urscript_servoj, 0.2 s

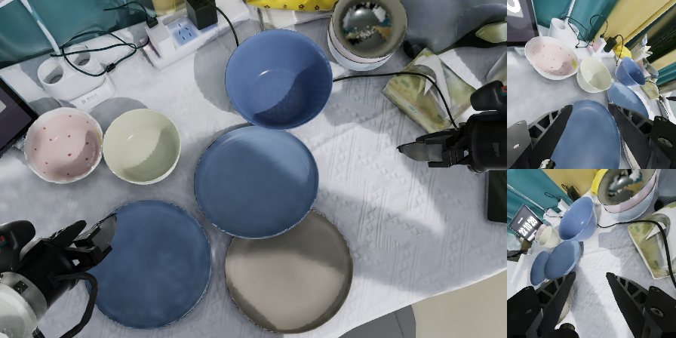R joints -132 -40 122 -116 75 59 19, 304 -284 127, 43 59 -69, 16 -79 -59, 53. L joints 110 -47 -99 -120 -78 59 3, 365 191 124, 48 -58 -66, -25 -81 53, 59. Camera 169 25 965, 22 -9 -97, -36 -93 0
servoj([-2.2994, -0.7006, 2.1261, -2.0265, 1.3103, 1.0336, 0.3284]) # right
rq_move(90) # right
servoj([1.9163, -0.8235, -1.7304, -2.1015, -1.3579, 1.0274, 0.0591]) # left
rq_move(72) # left

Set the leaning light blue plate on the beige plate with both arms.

servoj([-2.2888, -0.6130, 2.0672, -2.0442, 1.5255, 1.0316, 0.1155]) # right
rq_move(91) # right
servoj([1.8349, -0.7668, -1.6308, -2.0876, -1.5178, 1.0250, 0.2089]) # left
rq_move(80) # left
